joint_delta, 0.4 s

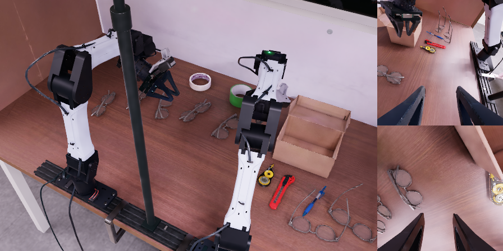R joints 13 131 127 -81 -5 49, 444 -125 147, 5 11 -99, -58 -80 -12, 37. L joints 1 98 84 -79 63 76, 300 106 257, -1 -89 -45, -96 -12 27, 40. Camera -430 -374 1021, 60 35 -72, 50 -87 0

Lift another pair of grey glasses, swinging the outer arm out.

R581551546548608458499 L500500500500500500499
